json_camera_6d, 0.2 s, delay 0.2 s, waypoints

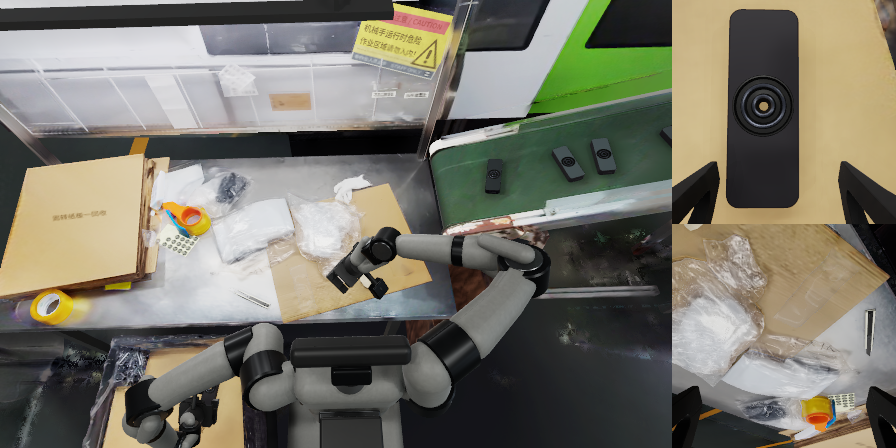R 24 131 1090, -28 26 92, -64 67 -38, 89. L -415 572 1245, 8 0 100, 99 7 -7, 65. Camera 1290, -1 -51 -86
{"right": {"position": [0.024, 0.131, 1.090], "rotation": [0.715, 0.699, 0.024, -0.639, 0.667, -0.383], "gripper": 0.089}, "left": {"position": [-0.415, 0.572, 1.245], "rotation": [0.071, -0.997, -0.009, 0.995, 0.071, -0.075], "gripper": 0.065}}

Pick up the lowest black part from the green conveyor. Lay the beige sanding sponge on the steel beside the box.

{"right": {"position": [0.024, 0.131, 1.090], "rotation": [0.715, 0.699, 0.024, -0.639, 0.667, -0.383], "gripper": 0.090}, "left": {"position": [-0.421, 0.540, 1.200], "rotation": [0.078, -0.997, -0.028, 0.995, 0.080, -0.058], "gripper": 0.090}}
